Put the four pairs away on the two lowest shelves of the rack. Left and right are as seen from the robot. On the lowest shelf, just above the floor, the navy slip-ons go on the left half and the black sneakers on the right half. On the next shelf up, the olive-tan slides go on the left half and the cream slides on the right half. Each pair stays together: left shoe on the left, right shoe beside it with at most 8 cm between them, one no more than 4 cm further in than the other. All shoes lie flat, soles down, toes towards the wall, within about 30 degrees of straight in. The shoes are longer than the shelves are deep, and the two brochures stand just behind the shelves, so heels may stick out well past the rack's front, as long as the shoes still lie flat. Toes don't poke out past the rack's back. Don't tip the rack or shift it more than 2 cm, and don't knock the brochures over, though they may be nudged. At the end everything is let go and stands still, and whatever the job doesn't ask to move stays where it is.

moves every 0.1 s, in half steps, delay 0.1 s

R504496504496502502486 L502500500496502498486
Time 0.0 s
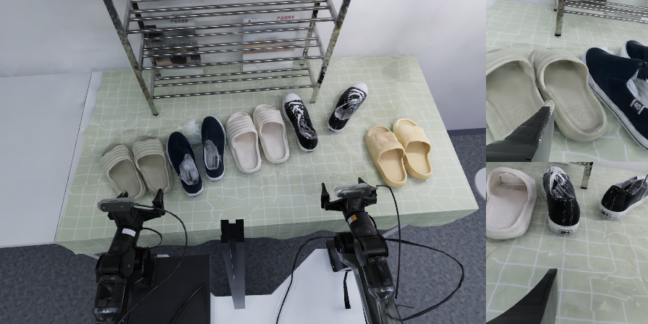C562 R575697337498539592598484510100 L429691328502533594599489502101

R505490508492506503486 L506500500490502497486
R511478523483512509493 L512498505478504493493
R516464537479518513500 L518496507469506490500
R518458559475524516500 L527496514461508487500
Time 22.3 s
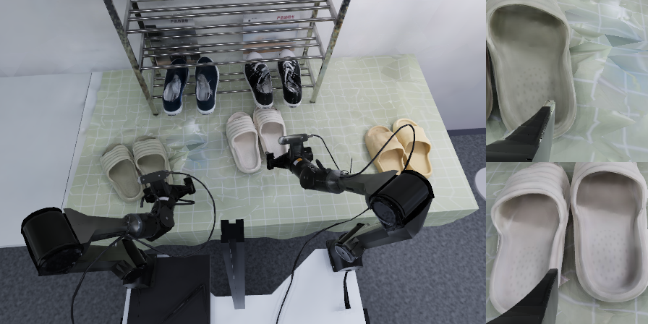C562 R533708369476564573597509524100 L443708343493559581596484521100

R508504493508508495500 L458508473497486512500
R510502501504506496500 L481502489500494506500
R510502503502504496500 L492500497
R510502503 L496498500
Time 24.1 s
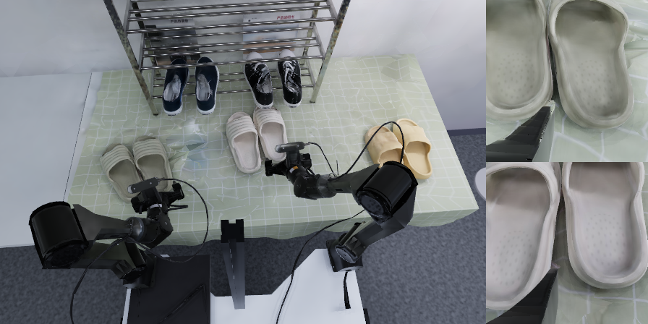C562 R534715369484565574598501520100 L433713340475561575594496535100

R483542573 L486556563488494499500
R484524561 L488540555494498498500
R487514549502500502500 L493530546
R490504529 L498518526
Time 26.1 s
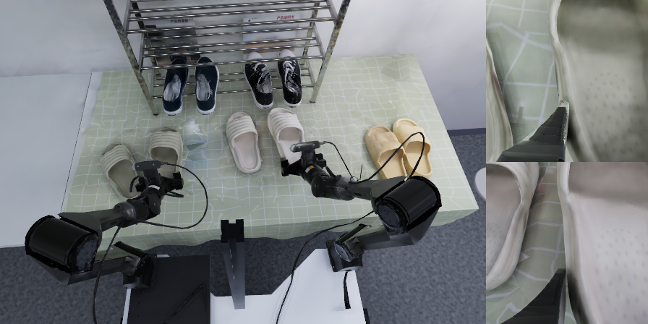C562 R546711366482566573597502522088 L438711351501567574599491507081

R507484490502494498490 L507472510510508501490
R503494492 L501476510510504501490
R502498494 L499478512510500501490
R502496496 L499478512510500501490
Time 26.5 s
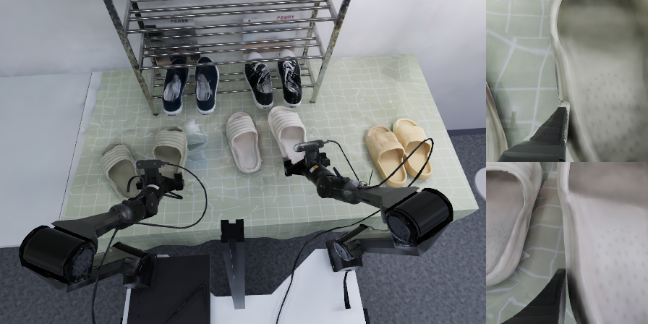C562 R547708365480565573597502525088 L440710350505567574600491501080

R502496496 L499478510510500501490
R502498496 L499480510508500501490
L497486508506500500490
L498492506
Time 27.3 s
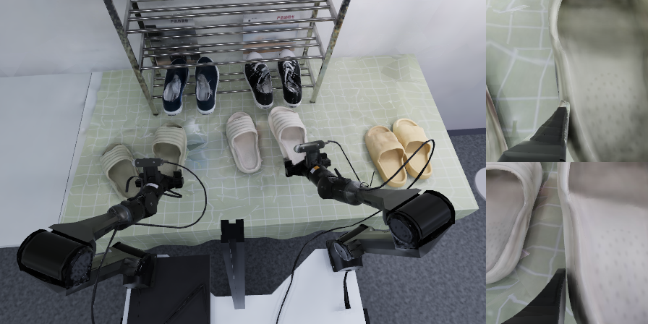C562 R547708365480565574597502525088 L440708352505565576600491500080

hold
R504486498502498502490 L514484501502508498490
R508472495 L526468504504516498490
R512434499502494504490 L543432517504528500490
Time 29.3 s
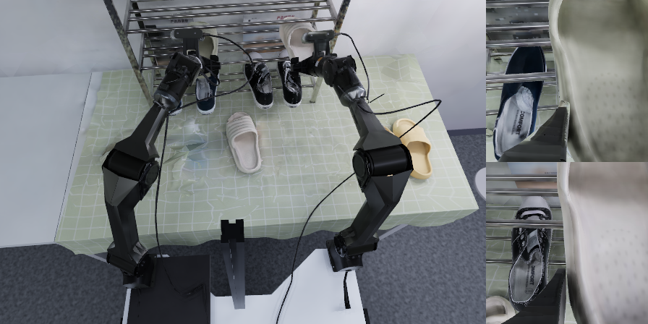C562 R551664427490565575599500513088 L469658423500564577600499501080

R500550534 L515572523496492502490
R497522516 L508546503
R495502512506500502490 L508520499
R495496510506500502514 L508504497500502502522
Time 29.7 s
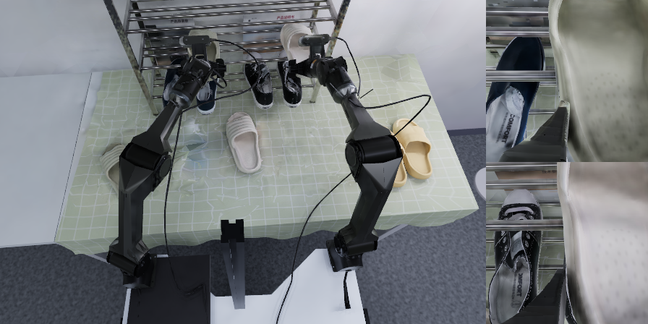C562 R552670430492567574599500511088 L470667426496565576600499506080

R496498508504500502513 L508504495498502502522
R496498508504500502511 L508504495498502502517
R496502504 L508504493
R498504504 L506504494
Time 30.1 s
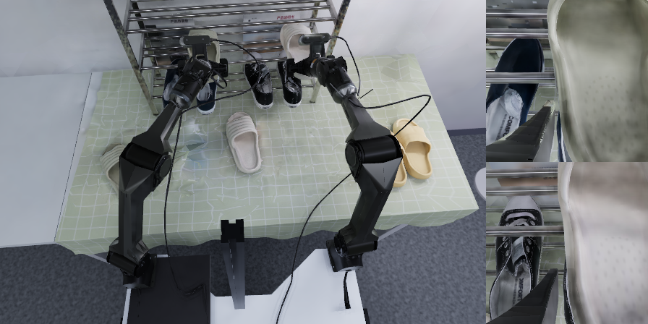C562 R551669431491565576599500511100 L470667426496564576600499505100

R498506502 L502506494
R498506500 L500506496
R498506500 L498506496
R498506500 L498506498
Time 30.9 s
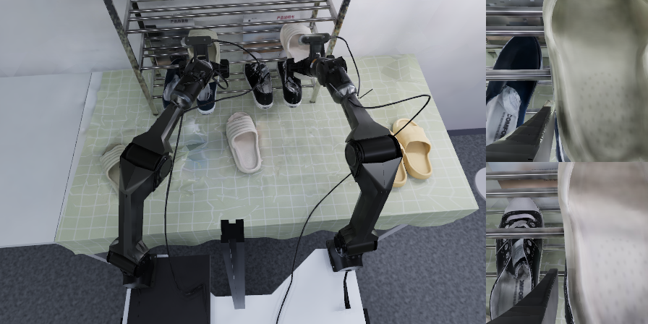C562 R551670432491565576599501511100 L471667426496565576600500505100

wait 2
R501498484 L501498480
R504494468 L501494458
R504488430500498502500 L493494423500504494500
R502476402504496504500 L484494399501508486500
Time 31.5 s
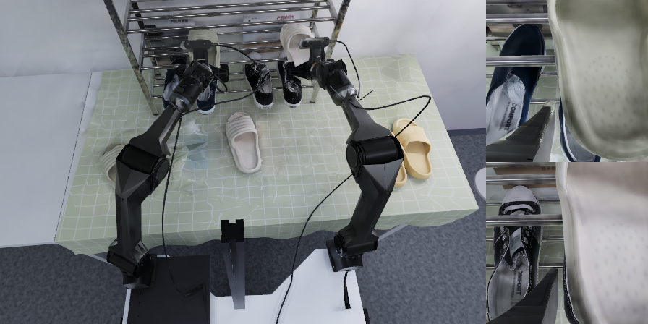C562 R552672428492567574599501511100 L470668420496567574600501505100

R475496392509488511500 L461518393502514474500
R449520395513482519500 L442542400502516464500
R426544403513478521500 L426566403507510460500
R420552409513480519500 L420576405510502465500
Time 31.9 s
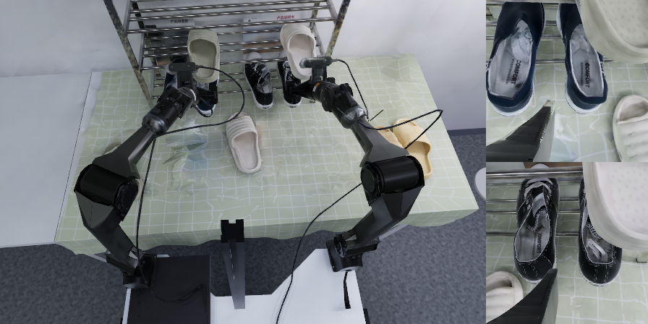C562 R548675410483564575598507517100 L463673400510568572599489497100

R417550413513484515500 L422574401516490471500
R419548413513488513500 L422570401519480477500
R421546411511492509500 L426560403521472483500
R450522441510498507500 L446534436516474493500
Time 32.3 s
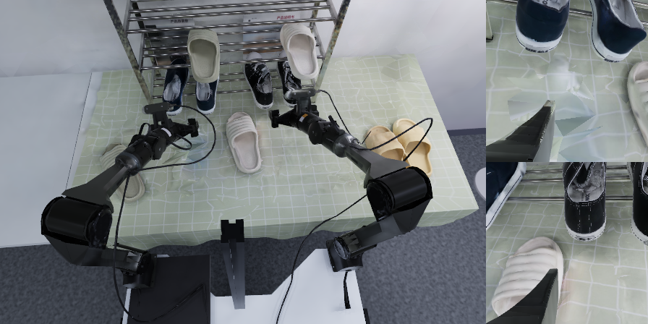C562 R534687394470560575595514527100 L451688381517563576597474500100

R454524441508500503500 L440534432514468499500
R450528429506502500500 L425538413510458507500
R438540408 L409552386505450508500
R438544396502504494500 L398554377499448512500
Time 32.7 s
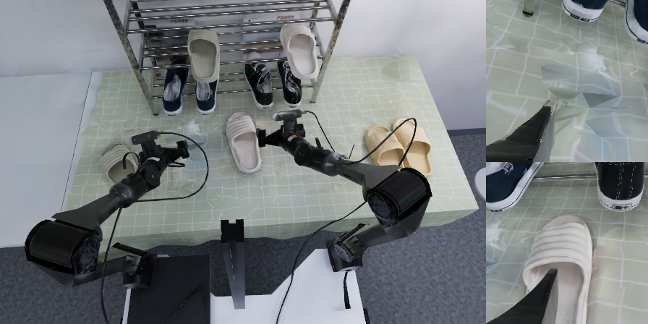C562 R523694381468557576595515529100 L441696366505558581595472515100

R443544392501506492500 L394550375497448516500
R450552399497508486500 L391548379491448517500
R458560403493510482500 L387548381487448519500
R472556432493508484500 L406542406487458517500
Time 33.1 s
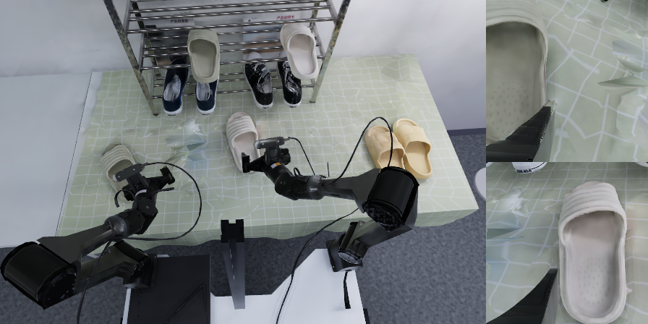C562 R512701363472558576596510528100 L426704345479559578589480540100

R482548461495508488500 L426538431489468515500
R489526487496506494500 L456522463493482510500
R492510497 L477508483498490504500
R494500500 L488504493498494502500
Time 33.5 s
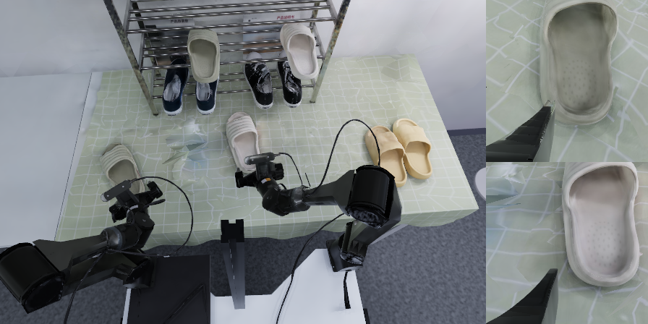C562 R510709356479563575597504524100 L416709335464561571583487553100

R494498502 L490502495
R494498502 L490502495
R496498500 L490502495
L492502497
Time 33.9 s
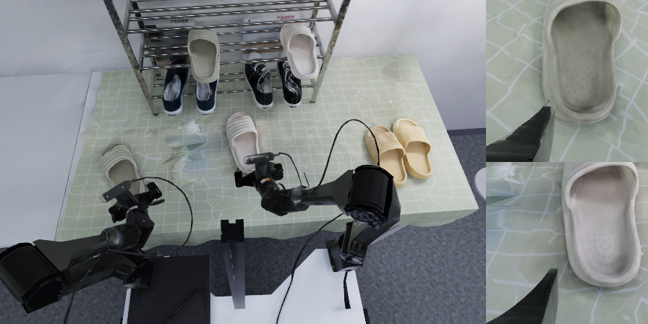C562 R510709356479563575597504523100 L415709334464561570583487554100

L494500498
L496500500
hold
hold
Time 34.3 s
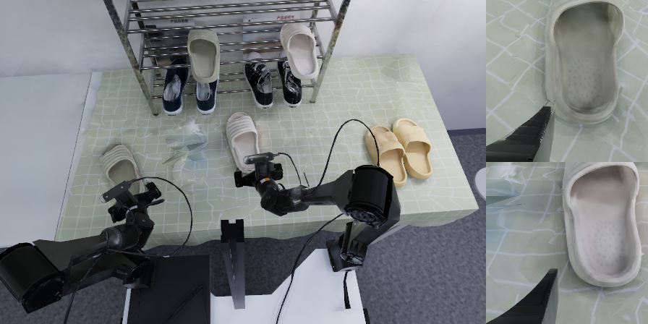C562 R509709356479563575597504523100 L415709334463561570583487555100

hold
R497510508 L494506504500500504500
R495522514498500498500 L490514507498500506500
R488546535496502494500 L479532513494500506500
R483566553494504494500 L473548516490502505500
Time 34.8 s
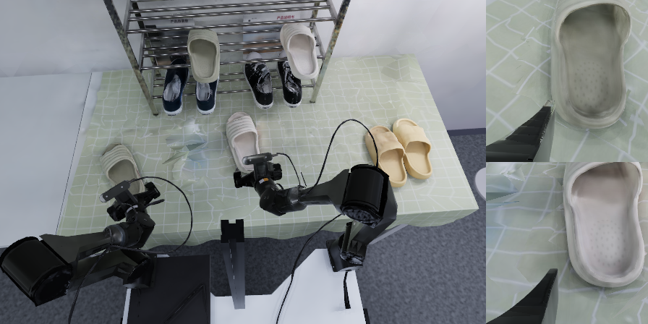C562 R509711357481563575597502523100 L412710334459560568582491557100

R482562561494502496500 L472558530486502503500
R482552561 L471560544486500501500
R485534549 L477546547490500497500
R488524537496500502500 L481530549
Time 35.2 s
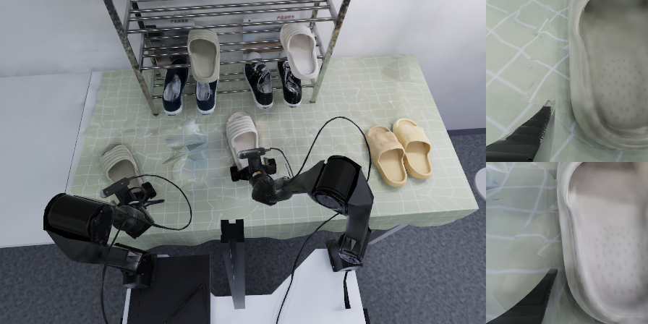C562 R506721368484565575598499521100 L406721339456566561581501558100

R493514520 L490512533
R496508508 L497504520
R498506502498498502460 L499498510502500500460
R500506500498498500460 L499498508502498500460
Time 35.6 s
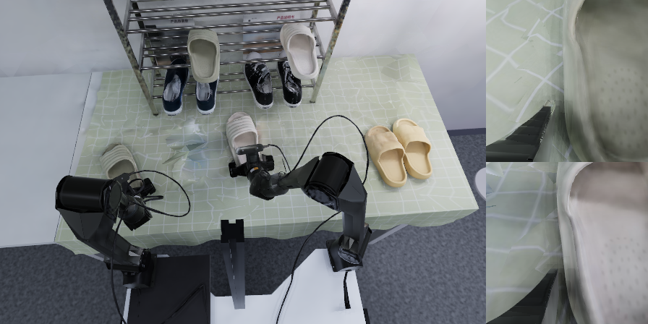C562 R505722371485565574598499521085 L404723342456567561582501558086

R500506500498500500460 L502496506502500500460
R500504500496500500460 L502496506502500500460
R500504500498500502460 L500496506502500500460
R500504500498500502460 L500496504502500500460
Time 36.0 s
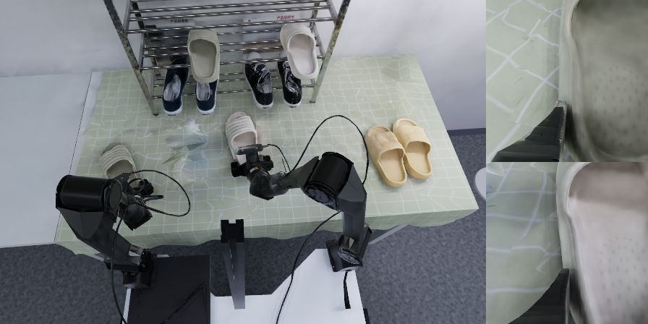C562 R505722371484565574598499521083 L404724342456566560581501558084

R506490504498494502490 L507486516504506498490
R509478511498488504490 L514474529506514498490
R519446519499478508490 L529444554508530497490
R524416528501470510490 L539420573512542497490
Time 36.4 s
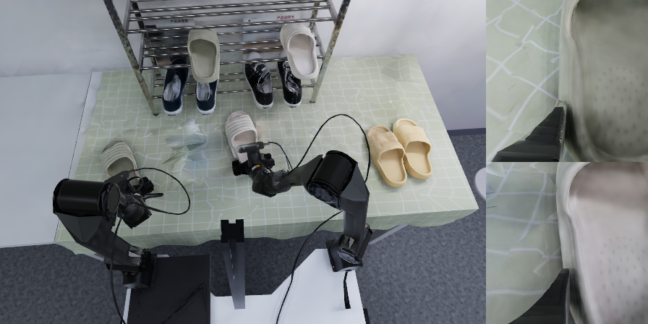C562 R506722372481566572597501525083 L405721345459566563583498556084

R520412525505472510490 L538424565508540499490
R515422521508478506490 L531440546506534502490
R507450508506486504490 L519466523502520502490
R502470502506492502490 L507482508502510502490
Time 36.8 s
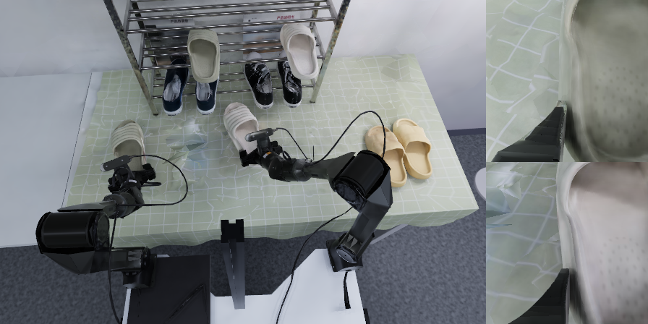C562 R509711376468566568592506538083 L411711355473563573592494539084

R500478500506498502490 L502488504
R500480502506500502490 L500490504
R500480504506500502490 L500490504
R500480504506500504490 L500490504
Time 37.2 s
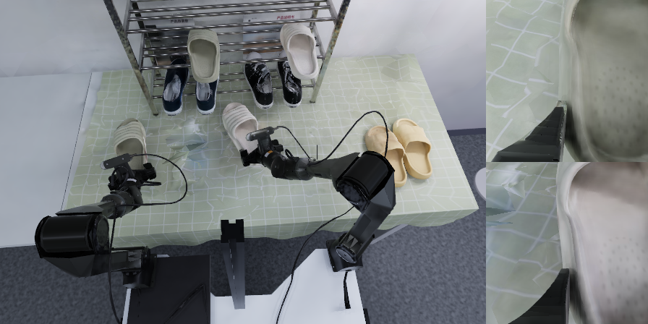C562 R509711376466566567591506540083 L411710355475564573593495536084

R500482504 L500492504
R500488502 L500494502
R502492504 L500496502
R502496504
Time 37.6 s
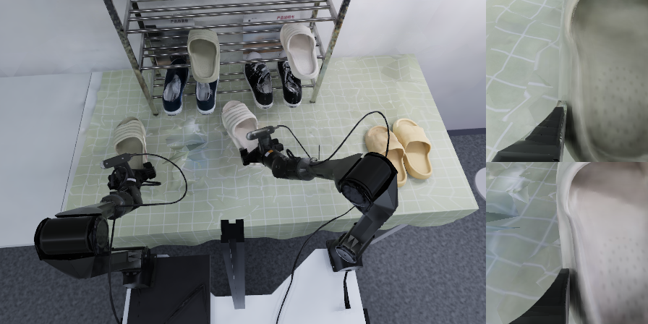C562 R509709376465565568591507541083 L411709356475563574593495536084

R502496504
R502498504
hold
hold
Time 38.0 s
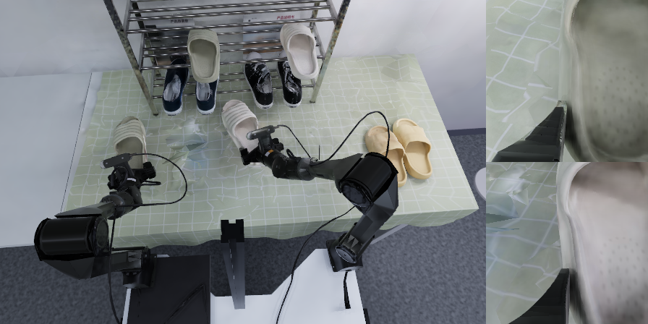C562 R509708376465564568591506541083 L411709356475563574593495536084

hold
hold
R504484502500498500490 L507484512500506500490
R510466507502494502490 L517470523502512500490
R519428513506486504490 L533434544504524500490
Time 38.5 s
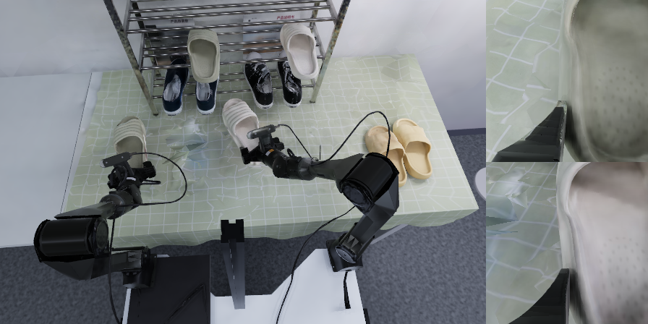C562 R510706377465563569591507541083 L412707358477562575594494534084

R525398518508480504490 L546408557504534500490
R527374520508480503490 L556386564502536502490
R529362522508482501490 L560378560500534504490
R526362532506490496490 L564378558498528504490
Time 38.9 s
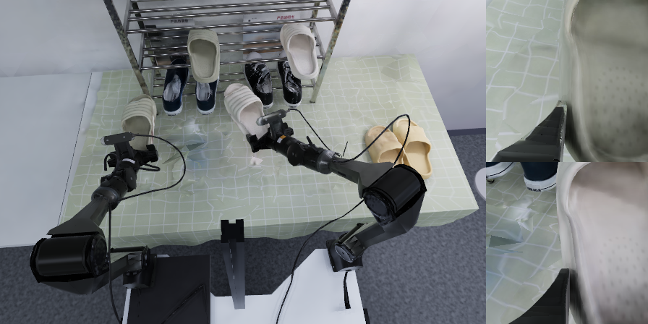C562 R515690381457558569587507548083 L419691367490560580598494517084

R522366539503496492490 L568380558496524506490
R518384569495510490490 L567392574494514506490
R514398593493518488490 L562408592492508503490
R505430617489528489490 L551436615488500501490
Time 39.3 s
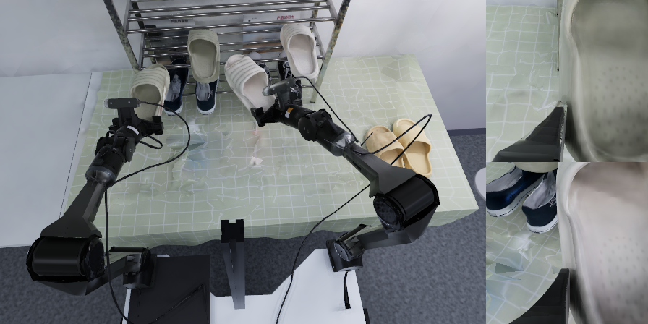C562 R518663393459557571588503548083 L430667382498559580600498504083

R500462628485534487490 L542456631486494503490
R496490632483540489490 L531476642486486501490
R496502630487544491490 L521488648488480501490
R497534614490544495490 L509520637492478501490
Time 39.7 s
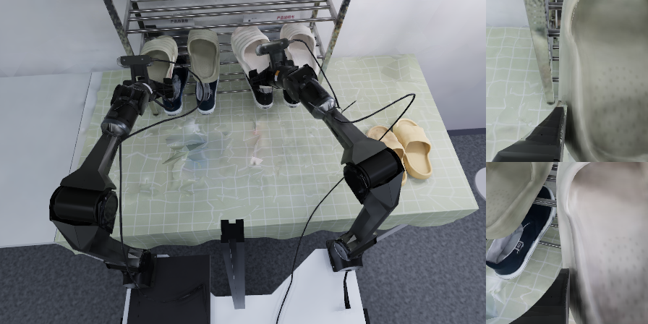C562 R517657413475562574595500532083 L435659403493563577600500509083

R496558600494542496490 L504548625494478502490
R494568558496528498490 L503564576496486500490
R492564524496514498490 L506566534496494500490
R494536504 L509542509
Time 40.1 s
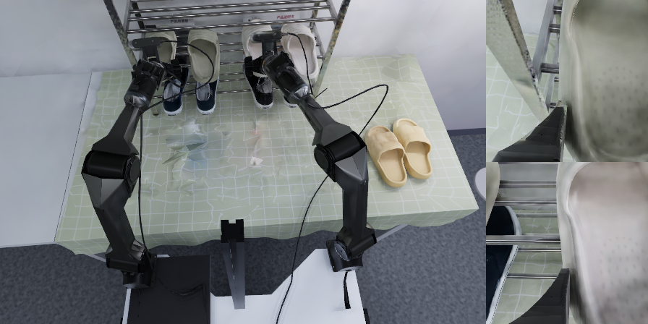C562 R518668428493565575599498510083 L434668421484566573598501520083

R490512501 L512518505
R490504499502498500519 L514506505502502500518
R490506497500498498519 L512506503500502500518
R490506497500498498515 L512508503500502500514
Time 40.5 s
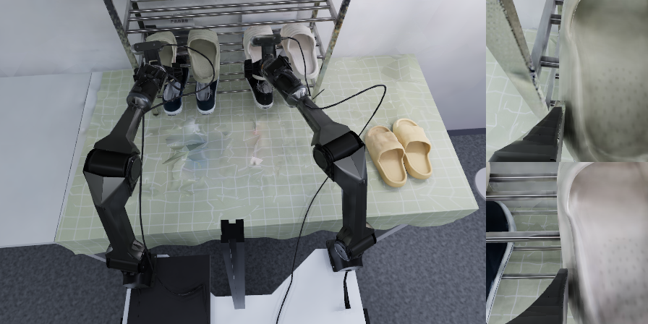C562 R517668429493564576599498510099 L434669422484565574598501521099

R492508496 L512510501
R494508496 L510510501
R498508498 L506510500
R500508498 L502510500
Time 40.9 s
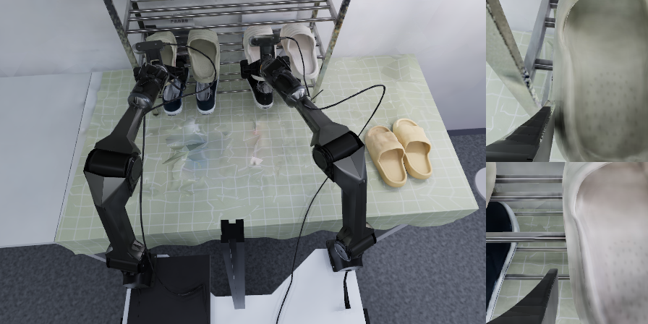C562 R516668429493564577599498511100 L436668422484565575598501520100

R502508498 L500510500
R502506500 L500508500
R502506500 L500504498
R500504500 L500504498
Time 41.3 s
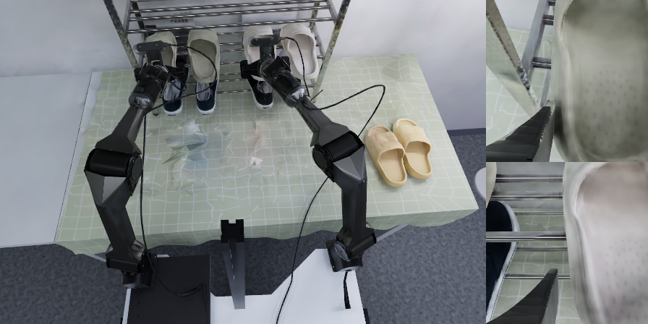C562 R516668429493564577599498511100 L436669422484565574598501520100

R502504500
R502504500
hold
hold
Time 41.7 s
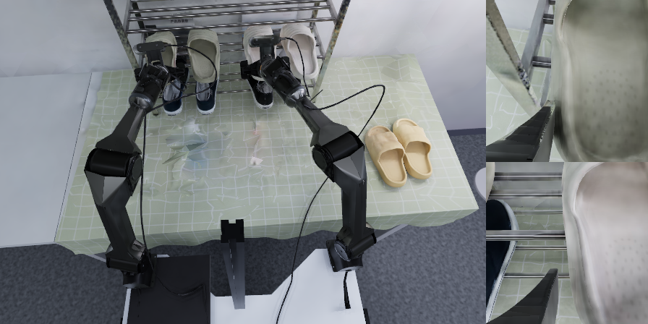C562 R516669429493564576599498511100 L436670422484565574598501520100

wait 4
R501496480 L503496482
R503492460 L506492464
R517480429504492506500 L513480429506508498500
R528462410509484511500 L518462403514514495500
R549456417525472520500 L514456405533528492500
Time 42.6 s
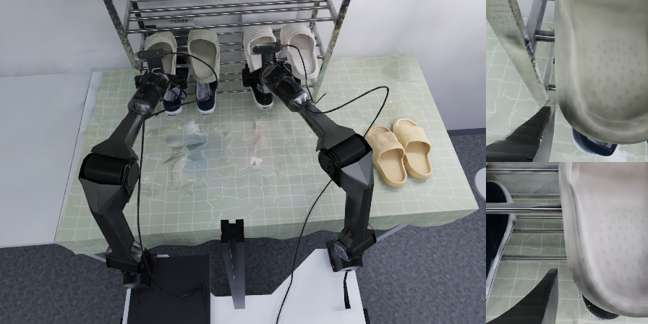C562 R519670420493567574599497512100 L437671414485567573598502518100

R568460432538464528500 L511458417549538491500
R582472441552474525500 L511466429561540494500
R569476448555482524500 L504470434564534496500
R551474459547496517500 L505470458548520497500
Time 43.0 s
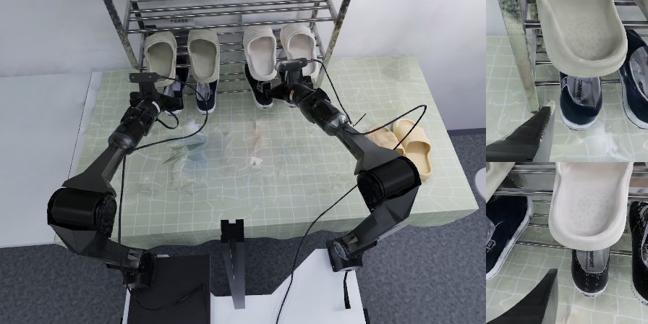C562 R531668408473551582596506528100 L439669398504550587600496497100

R551472451552510507500 L503468458550514501500
R568472440560526502500 L499468450554508501500
R574474443554532499500 L497472450550506501500
R563474452544530499500 L495470460542502503500
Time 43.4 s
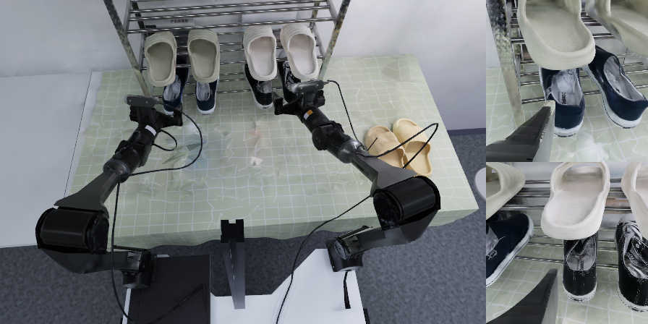C562 R540667397476524594597503524100 L442668388516524596599498484100

R538472474528520500500 L491470479528498502500
R521476487516510501500 L491472491516496501500
R510482495508506501500 L490478497510496499500
R506486496506502500500 L490482499506498498500
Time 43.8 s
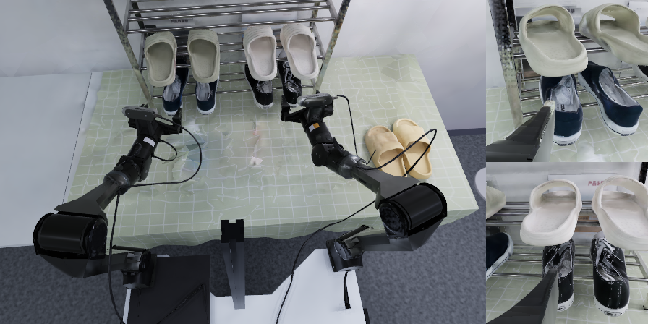C562 R544665395483515597598501518100 L442667386516515598599501484100

R506488496506502500500 L492484499506498498500
R506488496506502500500 L494484500506498500500
R504490496 L494486500
R502492498 L496490500
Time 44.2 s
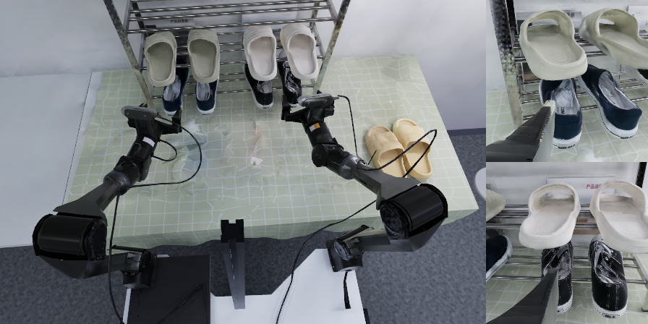C562 R544664394483513598599500517100 L442665385516513598599501484100

L496496502
L496498502
hold
hold
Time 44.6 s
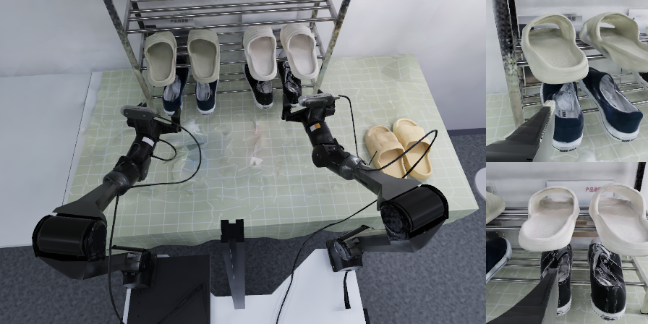C562 R544663394483513598599500517100 L441664385515512598599501485100

hold
hold
hold
hold
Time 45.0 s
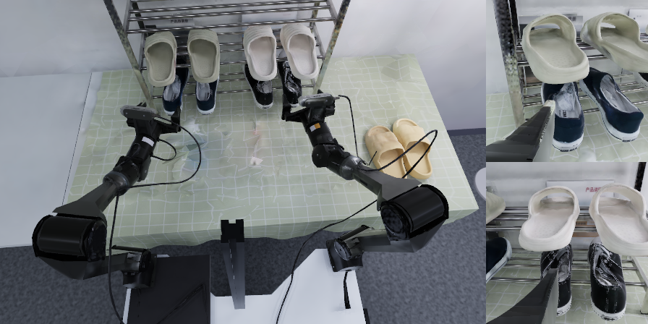C562 R544663394483513598599500517100 L441664385515512598599501485100

hold
hold
hold
hold
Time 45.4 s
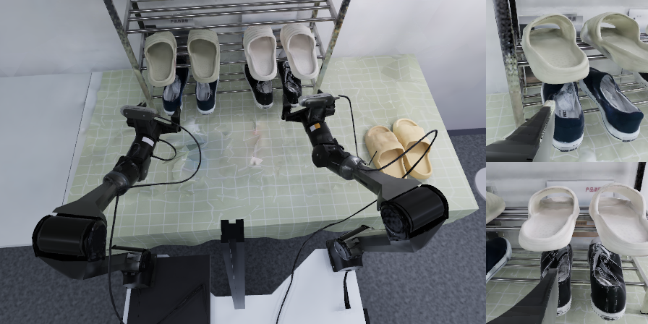C562 R544663394483513598599500517100 L441664385515512598599501485100

hold
hold
hold
hold
